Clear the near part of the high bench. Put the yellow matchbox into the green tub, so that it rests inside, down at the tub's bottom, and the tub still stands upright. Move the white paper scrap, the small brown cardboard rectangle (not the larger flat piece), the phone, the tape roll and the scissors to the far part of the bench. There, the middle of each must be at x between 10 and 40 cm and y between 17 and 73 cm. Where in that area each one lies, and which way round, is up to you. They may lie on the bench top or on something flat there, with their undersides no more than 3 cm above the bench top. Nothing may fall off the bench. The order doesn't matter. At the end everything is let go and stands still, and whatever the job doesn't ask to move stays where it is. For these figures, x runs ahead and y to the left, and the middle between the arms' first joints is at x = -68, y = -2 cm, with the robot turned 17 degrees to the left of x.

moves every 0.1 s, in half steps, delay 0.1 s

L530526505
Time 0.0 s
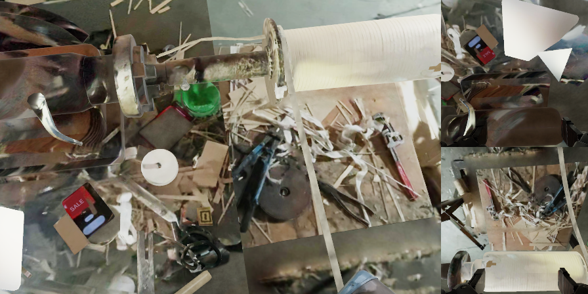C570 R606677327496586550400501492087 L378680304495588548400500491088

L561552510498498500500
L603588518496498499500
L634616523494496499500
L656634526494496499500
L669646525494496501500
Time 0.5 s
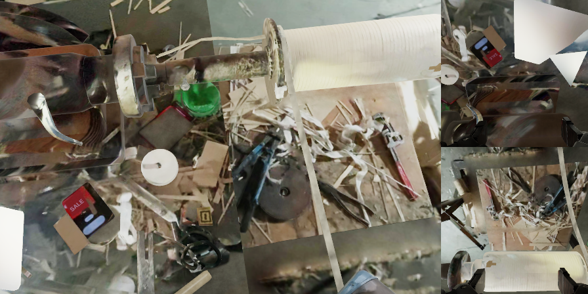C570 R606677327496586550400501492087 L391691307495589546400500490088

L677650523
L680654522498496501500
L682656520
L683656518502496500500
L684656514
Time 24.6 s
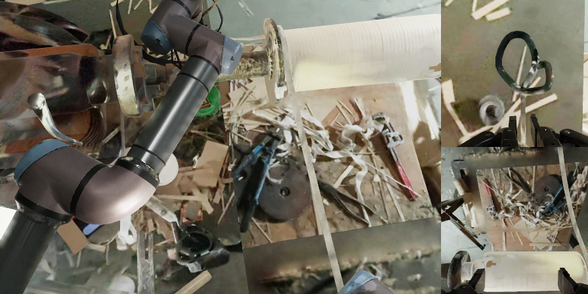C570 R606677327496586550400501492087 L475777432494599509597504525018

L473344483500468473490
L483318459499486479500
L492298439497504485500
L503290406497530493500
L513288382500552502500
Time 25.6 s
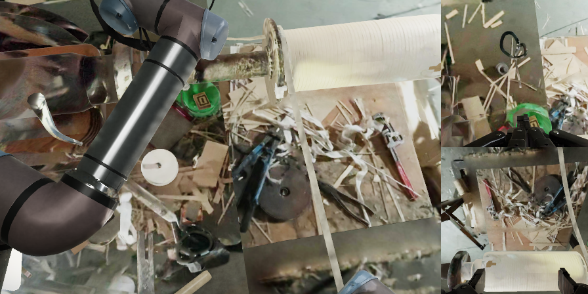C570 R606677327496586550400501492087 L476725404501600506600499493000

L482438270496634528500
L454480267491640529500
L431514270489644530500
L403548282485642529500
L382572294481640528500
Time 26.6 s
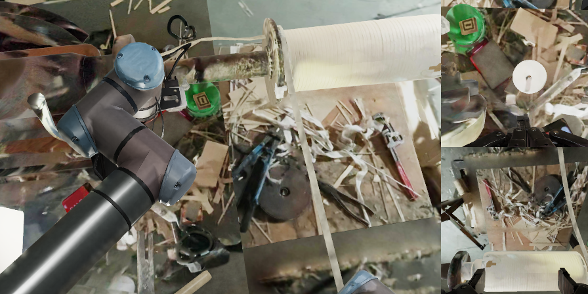C570 R606677327496586550400501492087 L450735343480598503506504400000

L318630381467604517500
L323626397468594513500
L327622406467586511500
L332616418469578509500
L337612423469572509500
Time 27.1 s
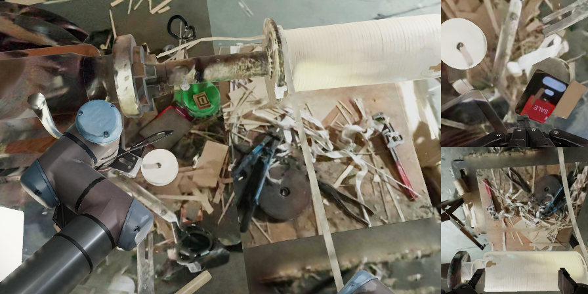C570 R606677327496586550400501492087 L423754327473596498457486411000

L351602434472562506500
L364592441474556506500
L401566458481540504500
L435542472487526501500
L462524485494514501500
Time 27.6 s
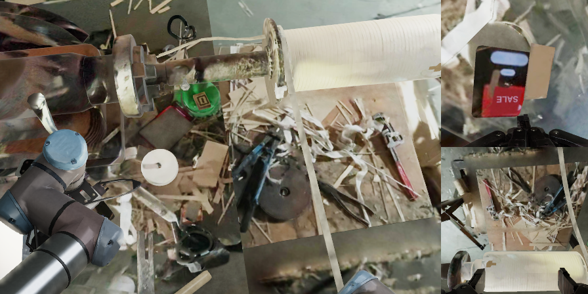C570 R606677327496586550400501492087 L404768318469595494434474429000

L481512493496506501500
L490504498
L496502499
hold
hold
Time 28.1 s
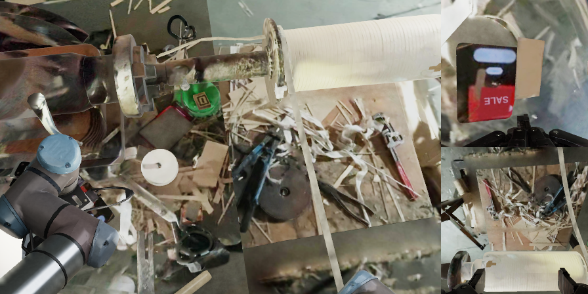C570 R606677327496586550400501492087 L401769317468595493432472432000

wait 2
L479508483
L459516466
L452542460
L452562460
L464570471
L475574484
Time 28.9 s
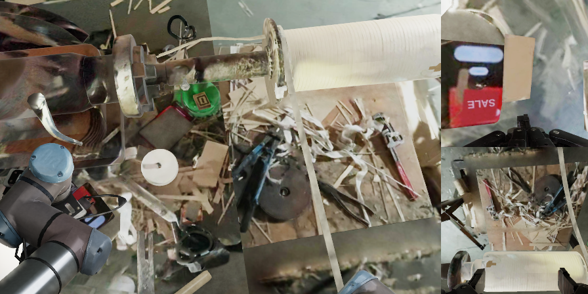C570 R606677327496586550400501492087 L396775313468594493433472431000

L482562490
L487552495
L491536496
L494522499
L501512494
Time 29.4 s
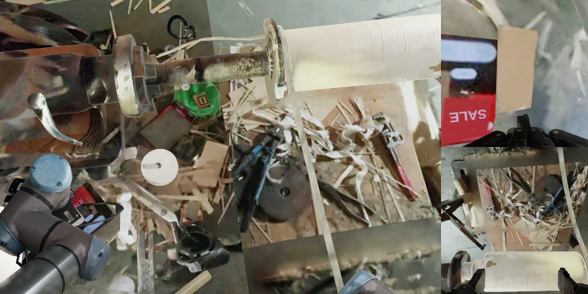C570 R606677327496586550400501492087 L394783312468594493433472431000

L507506489
L512504482
L518502477
L526500469
L532500460
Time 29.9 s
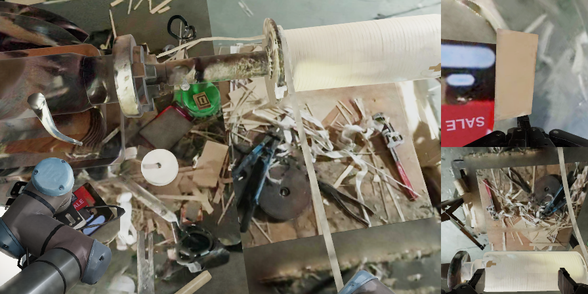C570 R606677327496586550400501492087 L395783310468594493433472431000

L532500460
L530500462
L526500467
L523500472
L515500481
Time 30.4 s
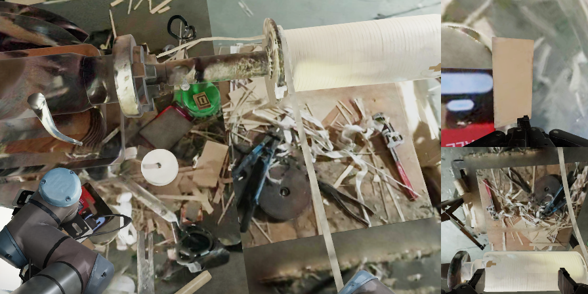C570 R606677327496586550400501492087 L399783304468594493433472431000

L511500488
L501482496
L493464504500498502500
L502442500503500497540
L514426495505502489540
